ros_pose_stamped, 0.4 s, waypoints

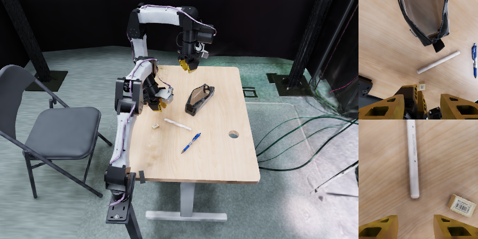R 125 116 78, 38 -22 -90, -48 -88 1, 30. L 247 216 235, -2 -17 -98, 61 -78 13, 31. Camera 241 -775 953, -2 68 -73, 100 4 0
right_pose: {position: {x: 0.1253, y: 0.1158, z: 0.0784}, orientation: {x: 0.944, y: -0.242, z: 0.215, w: 0.062}}
right_gripper: {position: 0.0303}
left_pose: {position: {x: 0.2465, y: 0.2160, z: 0.2351}, orientation: {x: 0.943, y: 0.320, z: -0.035, w: 0.080}}
left_gripper: {position: 0.0311}

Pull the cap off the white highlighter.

right_pose: {position: {x: 0.1390, y: 0.1083, z: 0.0180}, orientation: {x: 0.950, y: -0.217, z: 0.218, w: 0.056}}
right_gripper: {position: 0.0352}
left_gripper: {position: 0.0302}
